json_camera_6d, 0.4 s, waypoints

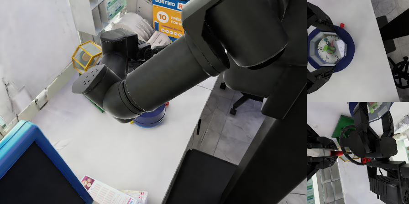R -15 -184 1016, -99 2 14, -10 -81 -58, 16. L -20 8 1001, 11 73 68, -71 54 -46, 92. Camera 847, 0 -64 -77
{"right": {"position": [-0.015, -0.184, 1.016], "rotation": [-0.107, 0.585, -0.804, -0.098, -0.811, -0.577], "gripper": 0.016}, "left": {"position": [-0.020, 0.008, 1.001], "rotation": [0.700, 0.426, -0.573, -0.705, 0.539, -0.461], "gripper": 0.092}}

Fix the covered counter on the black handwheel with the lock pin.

{"right": {"position": [-0.015, -0.184, 1.016], "rotation": [-0.107, 0.585, -0.804, -0.098, -0.811, -0.576], "gripper": 0.000}, "left": {"position": [-0.004, -0.019, 0.986], "rotation": [0.811, 0.351, -0.468, -0.560, 0.698, -0.446], "gripper": 0.080}}
